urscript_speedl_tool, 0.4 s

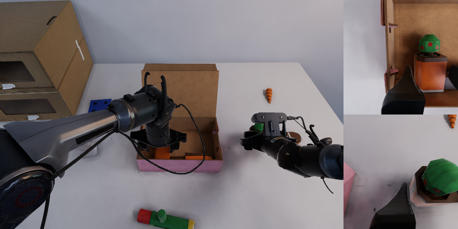R 261 529 369, 2 67 74, 100 -1 -1, 66. L -42 511 315, -2 99 14, 100 3 -3, 57. Camera 575, -1 76 65, 100 1 0

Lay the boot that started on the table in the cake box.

speedl(in_tool([0.002, 0.000, -0.001, 0.00, -0.01, 0.00]), a=5) # right
rq_move(87) # right
speedl(in_tool([0.001, 0.002, -0.035, 0.00, 0.00, 0.00]), a=5) # left
rq_move(106) # left
